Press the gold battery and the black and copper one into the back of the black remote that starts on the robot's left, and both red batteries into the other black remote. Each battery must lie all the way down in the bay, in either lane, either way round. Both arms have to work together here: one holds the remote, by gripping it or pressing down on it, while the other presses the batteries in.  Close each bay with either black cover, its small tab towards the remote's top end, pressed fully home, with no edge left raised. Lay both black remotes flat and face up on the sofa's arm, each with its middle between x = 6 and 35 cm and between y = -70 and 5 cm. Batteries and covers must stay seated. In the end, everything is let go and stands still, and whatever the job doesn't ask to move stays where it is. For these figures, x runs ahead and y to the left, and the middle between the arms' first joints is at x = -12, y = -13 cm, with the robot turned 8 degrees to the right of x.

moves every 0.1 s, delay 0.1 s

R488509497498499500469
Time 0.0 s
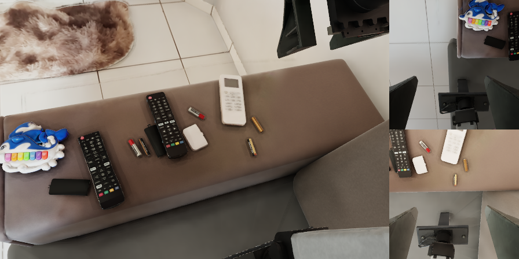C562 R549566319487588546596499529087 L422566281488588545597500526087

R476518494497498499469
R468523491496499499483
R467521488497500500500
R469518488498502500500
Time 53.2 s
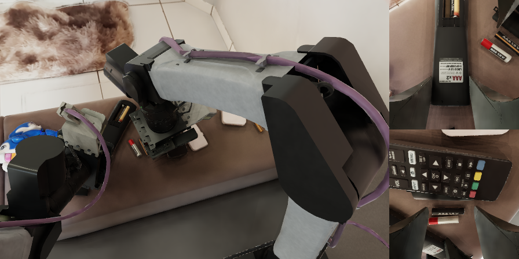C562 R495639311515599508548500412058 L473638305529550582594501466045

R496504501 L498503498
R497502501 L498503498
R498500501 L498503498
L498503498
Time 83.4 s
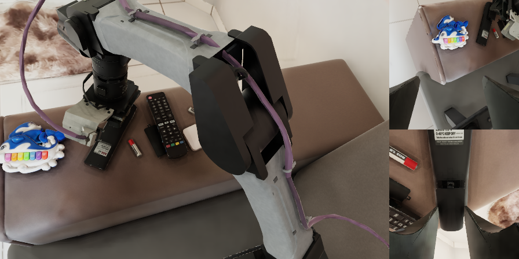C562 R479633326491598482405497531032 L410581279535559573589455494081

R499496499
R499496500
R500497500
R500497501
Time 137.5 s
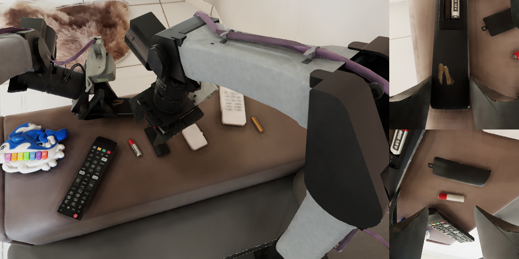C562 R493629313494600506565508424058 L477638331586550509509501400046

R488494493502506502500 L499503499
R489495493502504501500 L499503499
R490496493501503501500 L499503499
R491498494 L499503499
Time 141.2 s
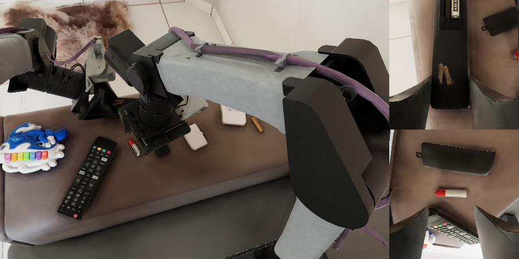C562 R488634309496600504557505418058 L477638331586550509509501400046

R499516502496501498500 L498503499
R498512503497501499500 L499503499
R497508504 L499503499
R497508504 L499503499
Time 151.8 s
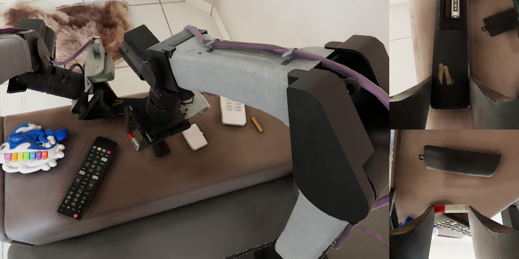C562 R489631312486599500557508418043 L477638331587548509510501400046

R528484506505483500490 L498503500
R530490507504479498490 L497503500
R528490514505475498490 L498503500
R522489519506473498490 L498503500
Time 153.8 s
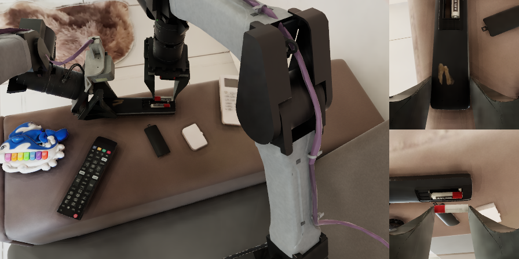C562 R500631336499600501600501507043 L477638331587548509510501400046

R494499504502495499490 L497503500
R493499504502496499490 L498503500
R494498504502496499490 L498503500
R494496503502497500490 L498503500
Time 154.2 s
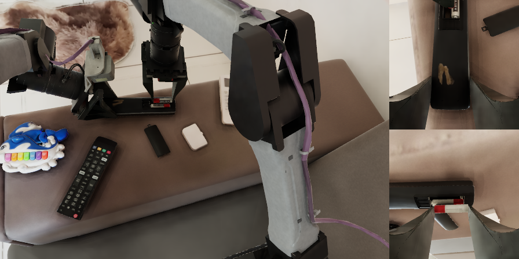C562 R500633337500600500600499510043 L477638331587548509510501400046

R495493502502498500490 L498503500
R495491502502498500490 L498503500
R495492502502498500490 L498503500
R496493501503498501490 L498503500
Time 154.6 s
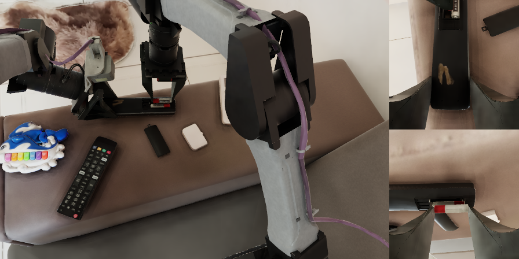C562 R499633337501600500599499511043 L477638331587548509510501400046

R497494500 L497503500
R499495499 L498503500
R500495499 L498503500
R500495500 L498503500
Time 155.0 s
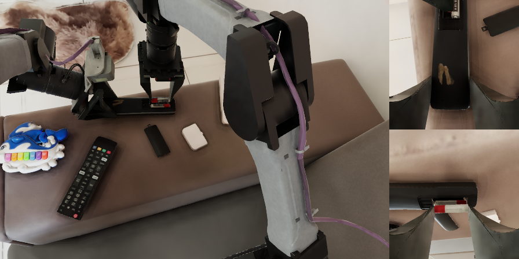C562 R498633337502600500599498513043 L477638331587548509510501400046

R500495500 L498503500
R500495500 L498503500
R500495500 L498503500
R500495500 L498503500
R500496499 L498503500
R500497499 L498503500
L498503500
L497503500
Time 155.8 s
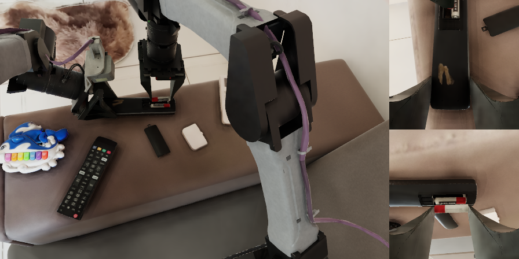C562 R499632337501600501599499513043 L477638331587548509510501400046

L498503500
L498503500
L498503500
L498503500
R499503502499501499490 L498503500
R499505503 L498503500
R498506504498501499490 L498503500
R498508504 L497503500
R497511505 L498503500
R499514502497500498490 L498503500
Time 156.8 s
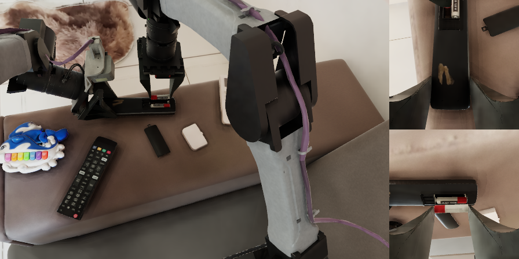C562 R498631338500600502599499513043 L477638331587548509510501400046

R500514502496500498490 L498503500
R499514502497501498490 L498503500
R499513502497501499490 L498503500
R499512501497501499490 L498503500
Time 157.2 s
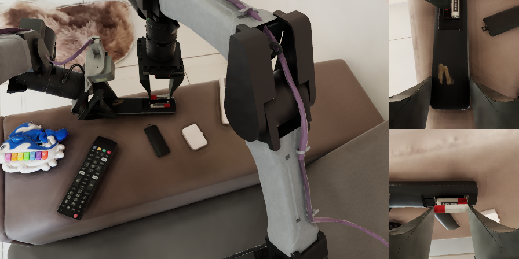C562 R498631338500600502599499513043 L477638331587548509510501400046

R500512501497500498490 L498503500
R500511501497500499490 L498503500
R500506501 L498503500
L498503500
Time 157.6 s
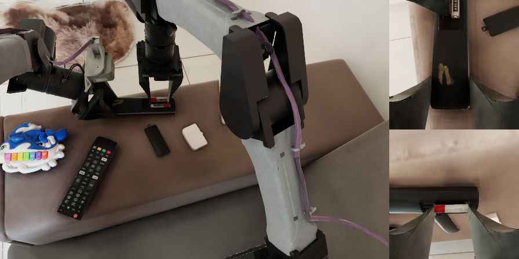C562 R498634338502600500599498513043 L477638331587548509510501400046

R499499502 L498503500
R500499501 L498503500
L498503500
L498503500
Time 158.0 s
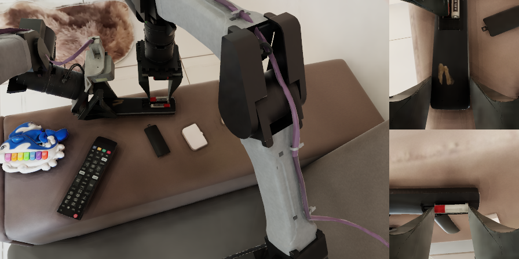C562 R498634338502600500599498513043 L477638331587548509510501400046

L497503500
L498503500
R500501500500501500490 L498503500
R500502500 L498503500
L498503500
L497503500
R501501499 L498503500
R501501499 L498503500
L498503500
R501501499 L497503500
R501501498 L498503500
R501501498 L498503500
R501501498 L498503500
R501501498 L498503500
R501501498 L498503500
L498503500
L498503500
L498503500
L498503500
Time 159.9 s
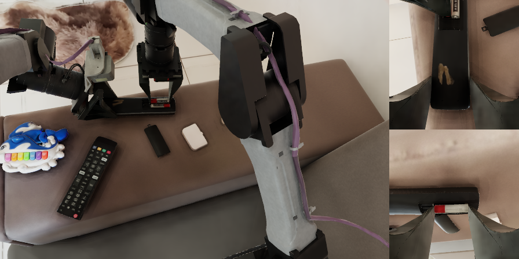C562 R498635338503600499599498513043 L477638331587548509510501400046

R500499501501500501514 L498503500
R500499501501500501506 L498503500
R498498500 L498503500
R495496500501500501500 L498503500
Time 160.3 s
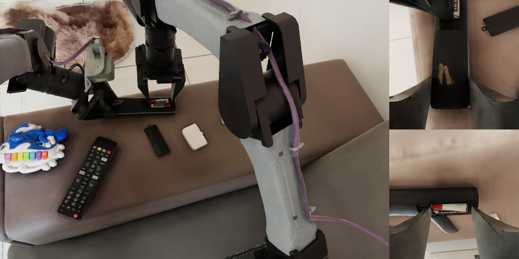C562 R498636337503600498599497513050 L477638331587548509510501400046

R495495500 L498503500
R494495501 L498503500
R493495501 L498503500
R491495502 L498503500
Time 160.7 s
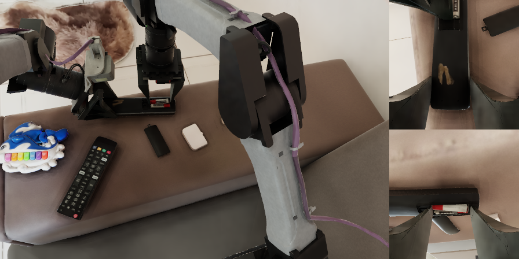C562 R498636337503600498599497512048 L477638331587548509510501400046

R491495502 L497503500
R492495502 L498503500
R496489505504499502507 L498503500
R500483507505499503507 L498503500
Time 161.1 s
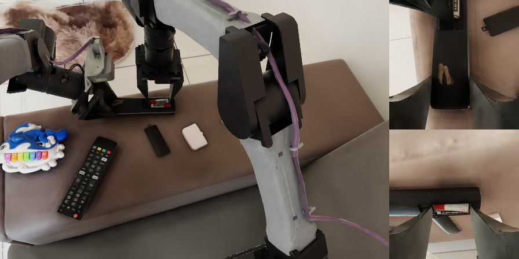C562 R498636337503600498599497511049 L477638331587548509510501400046

R501480506505499503500 L498503500
R502477505506499503500 L498503500
R502478504505507503460 L498503500
R504482504505516503460 L498503500
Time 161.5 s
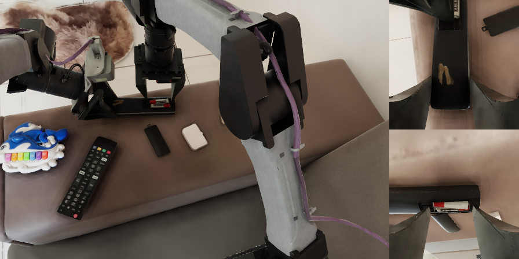C562 R498635337503600499599498511046 L477638331587548509510501400046

R504487505504523503473 L498503500
R506490505503527503494 L498503500
R505490505503529503500 L497503500
R504489505503530503500 L497503500
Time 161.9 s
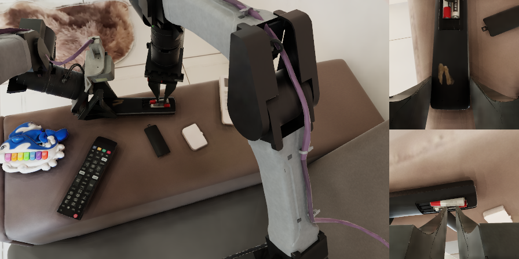C562 R499635337502600499600498491010 L477638331587548509510501400046

R503488505504530503500 L498503500
R504488505504531502500 L498503500
R503491506503522501500 L498503500
R502494507502514501500 L498503500
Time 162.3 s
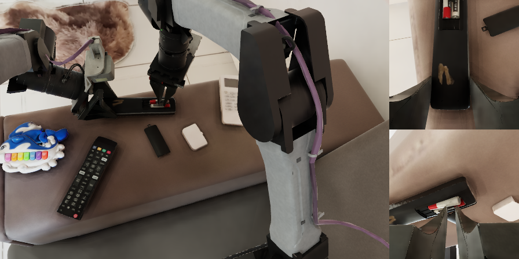C562 R500635336501600498593498463010 L477638331587548509510501400046

R501498507502507500500 L498503500
R502501506501504500500 L498503500
R502502506501503500500 L498503500
R503505506 L498503500
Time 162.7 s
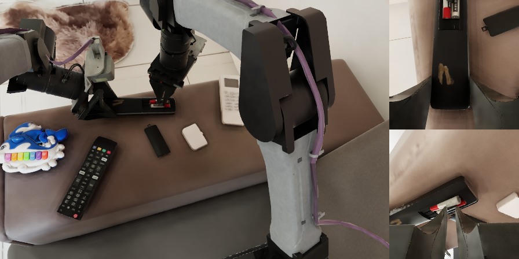C562 R499635337501600498590498456010 L477638331587548509510501400046

R503507505500502499500 L498503500
R504509504 L498503500
R504511503 L498503500
R505513503499501498500 L497503500
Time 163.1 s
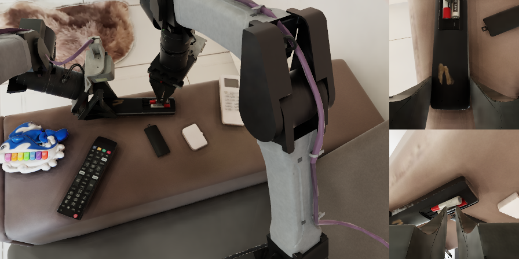C562 R499635337501600498590498456010 L477638331587548509510501400046

R505513502498501498500 L497503500
R505513502 L498503500
R505513502 L498503500
R505513502 L497503500
R505512502 L498503500
R505512502 L498503500
R505512502 L497503500
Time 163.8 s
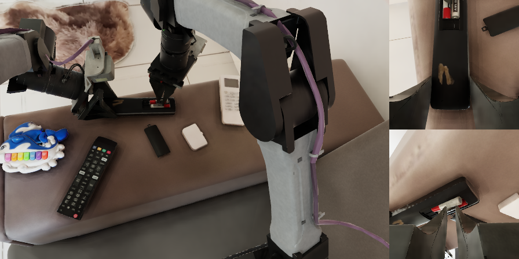C562 R499635337500600498590499455010 L477638331587548509510501400046

R505512502499501497500 L498503500
R505512502499501497500 L498503500
R505502503501501498500 L497503500
R505492505502501499500 L497503500
R505492505 L498503500
R505492505 L498503500
R504496507 L497503500
R504500507502500498500 L498503500
R505502506 L498503500
R505505506 L498503500
R505507505500501498500 L498503500
R505510504 L497503500
R506513504499500497500 L498503500
R506513504499500497500 L498503500
R506513504499500497500 L498503500
R506513504499500496500 L498503500
R506513504499500496500 L497503500
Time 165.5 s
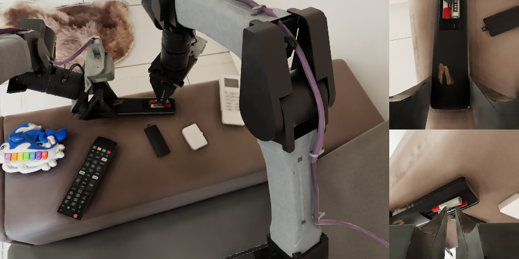C562 R499635337500600498589499455010 L477638331587548509510501400046

R506513504499500496500 L498503500
R506513504500500496500 L497503500
R506513504500500496500 L498503500
R506513504500500496500 L498503500
R506513504500500496500 L497503500
R506499504502500498500 L497503500
R506484505504500499500 L498503500
R506486505504500499500 L498503500
R506489505504500499500 L498503500
R505489506504500499500 L497503500
R506489505504500499500 L498503500
R506489505504500499500 L498503500
R506489505504500499500 L498503500
R506489505504500499500 L498503500
R506489505504500499500 L498503500
R506489504504500499500 L497503500
R503490503503500499500 L498503500
R500492501 L498503500
R498495501 L497503500
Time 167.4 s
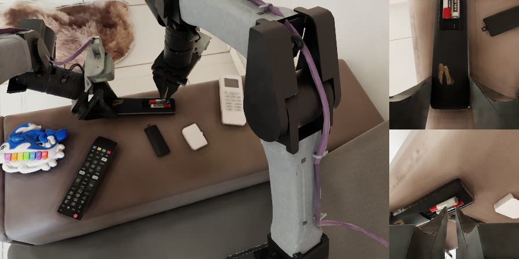C562 R501634339501600500589499454010 L477638331587548509510501400046

R497497500 L497503500
R497498501 L498503500
R497498501 L498503500
R497498501 L498503500
R497498501 L498503500
R497498501 L497503500
R498498502 L497503500
R498498502 L498503500
R498498501 L498503500
L498503500
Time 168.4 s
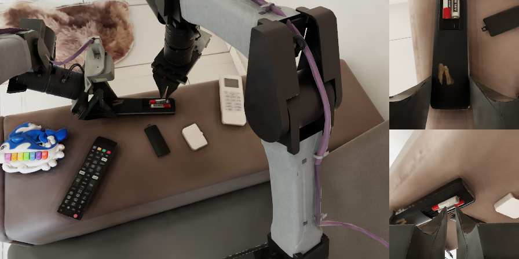C562 R501633339501600502589500454010 L477638331587548509510501400046

L498503500
L497503500
R497503499499499501500 L497503500
R494506498498498501500 L498503500
R495510498498498501500 L498503500
R496514497497498500500 L497503500
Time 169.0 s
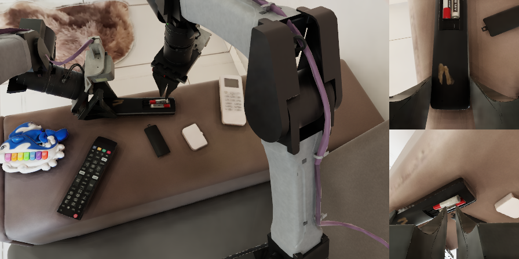C562 R501632340501600502589501454010 L477638331587548509510501400046

R497516495496499499500 L497503500
R498519495495499499500 L498503500
R498522495495499498500 L498503500
R498523495495499498500 L498503500
R499525494494499498500 L498503500
R499525494494499498500 L498503500
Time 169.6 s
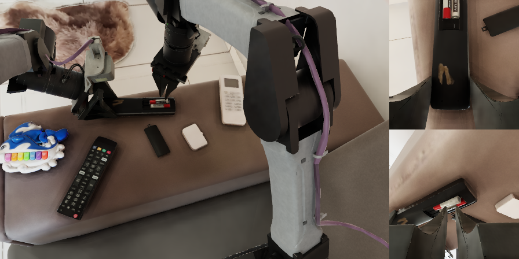C562 R501633340500600502589500455010 L477638331587548509510501400046

R499523494495499498500 L497503500
R499522495495499498500 L498503500
R499520495495499499500 L498503500
R498520495495499499500 L497503500
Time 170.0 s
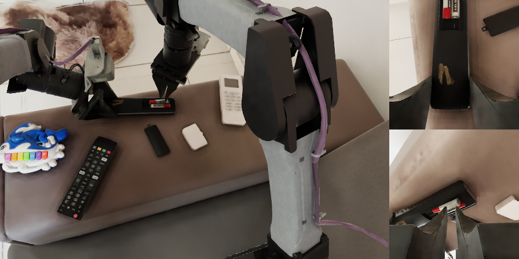C562 R501634339501600501589499455010 L477638331587548509510501400046

R499520495496499499500 L498503500
R499520495496499498500 L498503500
R499517496496499499500 L498503500
R499513495497499499500 L498503500
R499511496 L497503500
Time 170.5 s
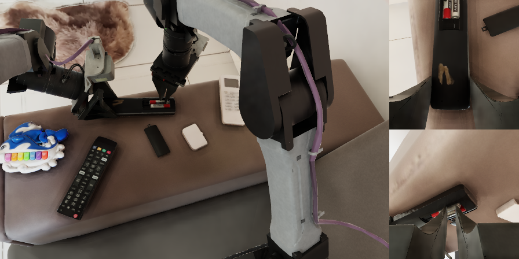C562 R501636339501600499590498455010 L477638331587548509510501400046

R499511496 L498503500
R499511496 L498502500500500503518
R499511496 L498502500500500503518
R500511496 L498491499502500503514
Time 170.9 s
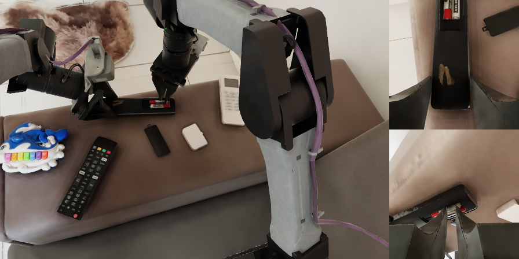C562 R501636339501600499590499456010 L477638332587548509510501400055

R500511496 L498481498503499503500
R500511496 L498468497506499504500
R500511496 L497454498509499504500
R500511496 L497444501508498503500
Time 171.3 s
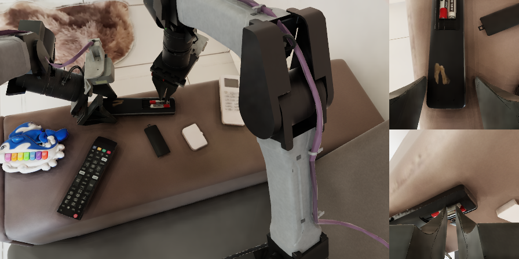C562 R501636339501600499590499456010 L477638330586550509510501400063

R500511496 L498435504506497500500
R500511496497500499500 L497433502501491498500
R500511496497500499500 L495434504498486497500
R500511496 L494435500493482496519
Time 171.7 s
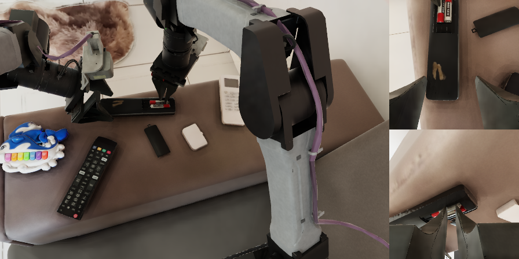C562 R500636339501600499590499456010 L476632328584553510511501401063

R500511496 L493440495490479495519
R500510496 L491446492487478494510
R500511496 L490448491485477494500
R500511496 L491448491485477494500
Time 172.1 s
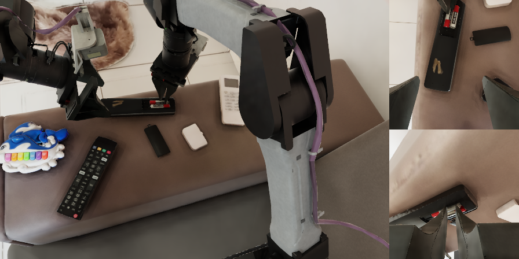C562 R500636339501600499590499456010 L474621327582554519530488405081

R500511496 L491447491486477495500
R500496495501500500500 L492449492488479495500
R500480494504499502500 L493452493491481495500
R499466493507498504500 L494455493492482495500
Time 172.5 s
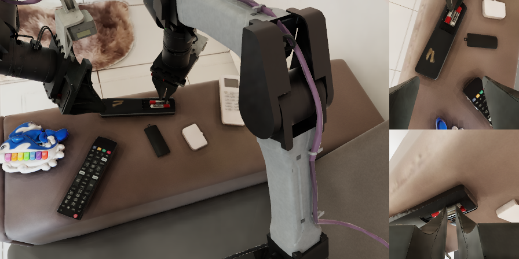C562 R500636339501600499590499456010 L471615325578556526548471417081

R499467494507498504500 L496460495495487496500
R498465491508491504536 L495457494494486496500
R498469486508484503536 L493454492492483496500
R498477479507478501520 L490447491491480496500
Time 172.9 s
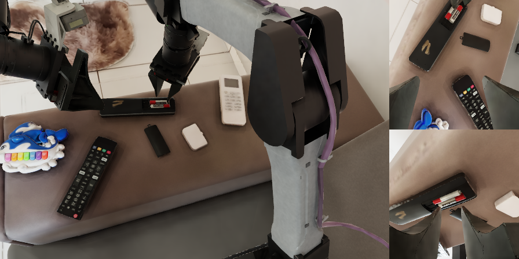C562 R500631337498600503592503460035 L470612324576559529558460429081

R497481478507475501500 L490443491491478496500
R498483477507473500500 L490443491490477496500
R500484478506473500500 L491444492490477496500
R500484478507473500500 L490443494491477496500
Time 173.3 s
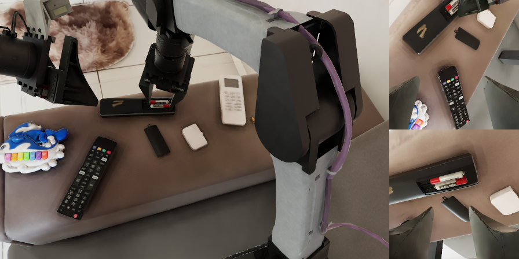C562 R498629330497600506599504484045 L467607320571563532569448449081

R500484479507473501500 L490441494492477496500
R500484479507473501500 L490441494492477496500
R500485479506472500500 L490441494493477497500
R500486479506472500500 L490442493493477497500
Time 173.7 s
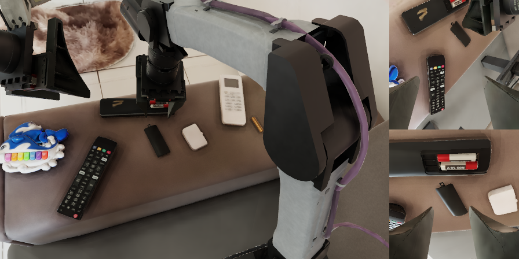C562 R497629323495600508599504512045 L464600318565568533576440475081

R499487480506474501500 L490444493494478498500
R501487485505481501500 L493448495498482498500
R502491490504487500500 L495453497501485499500
R503495494502491500500 L496455496502488499500
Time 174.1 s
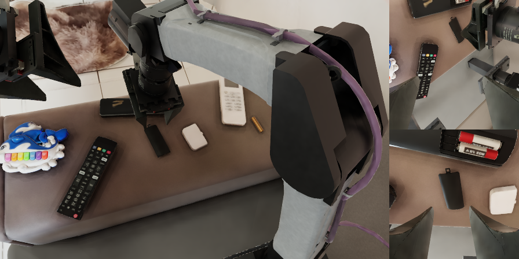C562 R497629317494599509593503536045 L461595317559573534578437498081

R503497494502493500500 L496456496503490499500
R502499495501494500500 L496456497504491499500
R502501493500494499500 L497459497504491499500
R502502493500495499500 L497460497504491499500
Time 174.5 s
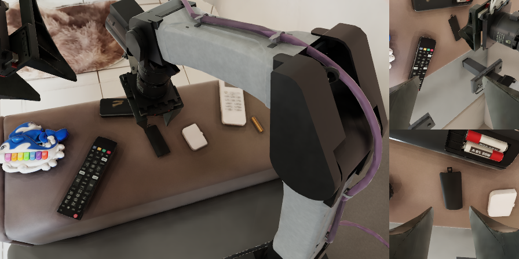C562 R497630316494599509591502542045 L459592316557575534578437508081

R502504493499495498500 L497462496504491499500
R503504494499497498500 L498463497506493499500
R504504495 L499464498507495500500
R504502495 L500464498508496500500
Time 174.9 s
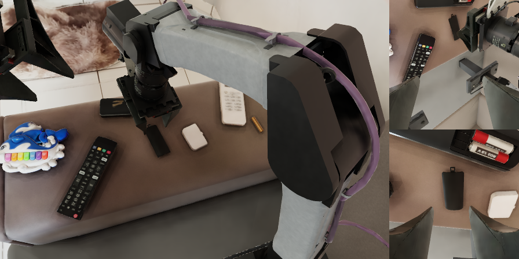C562 R496630316494599509589502546045 L459591316556576534577437514081

R504501496 L500464498508497500500
R504501496 L500465498508497500500
R504501496 L500468498508498500500
R503501496 L501477497506499500500
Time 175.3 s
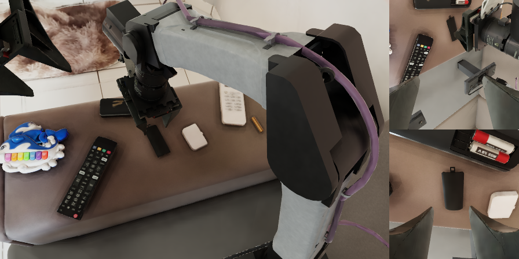C562 R497631315494599508589501546045 L458587316554575537577438514081

R502499497 L501489498
R501498499 L501499499
R501497500 L501502500
R500497500 L501502500
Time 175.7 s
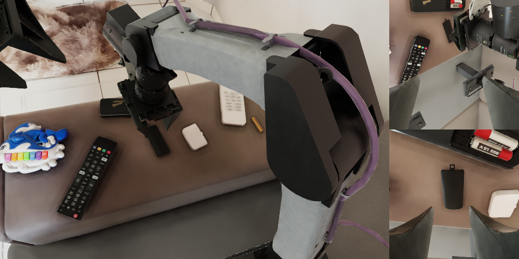C562 R497632314495600507589501546045 L458582315553574541577438512081

R500497500 L502502501
R500497500 L501502501
R500497501 L501502501
R500497501 L501502501
R499497501 L500502501
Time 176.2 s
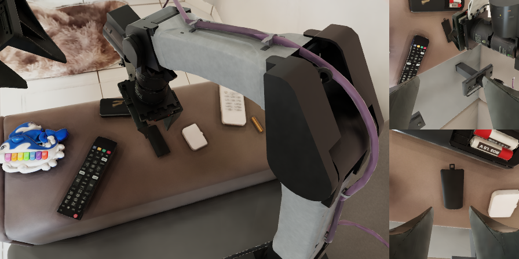C562 R497632314495600507589501546045 L458581315554573541577437512081

R500497501 L500502501
R500497501 L500503501
R500497501 L500502501
R500498500 L500502501
L500502501
L500502501
